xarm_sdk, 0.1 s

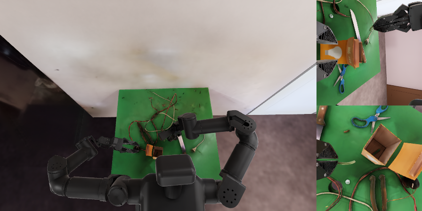R 310 -9 174, -13 20 -97, 88 48 -2, 5. L 236 207 182, -11 -91 -41, -99 12 0, 30. Camera 49 49 1361, 39 2 -92, 1 -100 -1
right.set_servo_cartesian([309.8, -9.5, 174.2, -178.9, -14.1, 118.6])
right.set_gripper_position(35)
left.set_servo_cartesian([235.7, 206.5, 182.4, -179.7, -65.8, -97.3])
left.set_gripper_position(236)

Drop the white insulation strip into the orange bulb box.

right.set_servo_cartesian([268.0, 24.8, 183.3, -179.9, -16.8, 126.3])
right.set_gripper_position(9)
left.set_servo_cartesian([235.7, 206.6, 182.2, -179.7, -65.8, -97.3])
left.set_gripper_position(235)
